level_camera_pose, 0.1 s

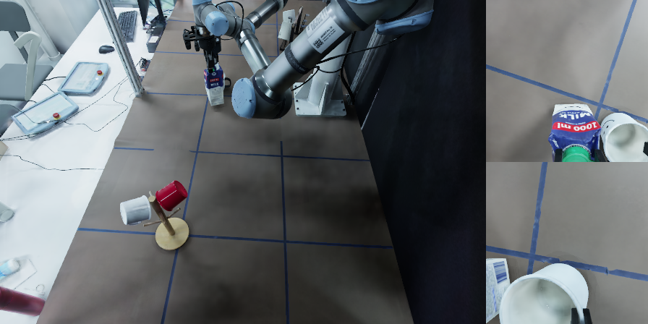R -145 900 1255, 1 99 -12, -10 12 99, 8. L -156 770 1098, 0 100 1, -27 -1 96, 34. Camera 991, 0 81 58, 100 0 0
R464725564501599488490512599008 L461692524500600501473499596034

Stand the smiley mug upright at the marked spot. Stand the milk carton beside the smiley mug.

R463726566504598481490519598000 L461696524500600501473499596034
